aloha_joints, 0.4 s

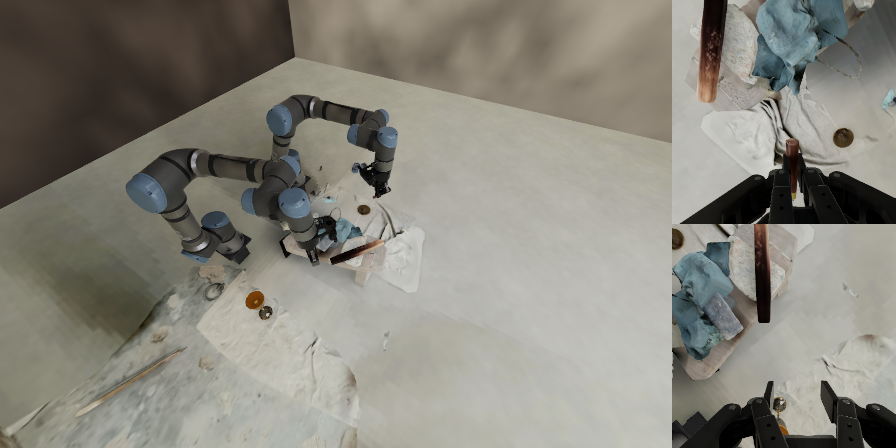R joints -77 -99 -75 -92 93 -37, 588 -283 510, 6 7 -100, 77 -64 0, 53. L joints -91 -111 -65 -92 92 120, 649 159 470, 2 2 -100, -85 52 -1, 11. Camera 865 -590 1245, -31 52 -80, 86 51 0
[-1.597, -1.944, -1.130, -1.614, 1.599, 2.087, 0.12, -1.337, -1.727, -1.318, -1.598, 1.622, -0.644, 0.61]

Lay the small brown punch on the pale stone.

[-1.845, -2.104, -1.183, -1.405, 1.608, 1.969, 0.00, -1.337, -1.727, -1.318, -1.598, 1.622, -0.644, 0.61]
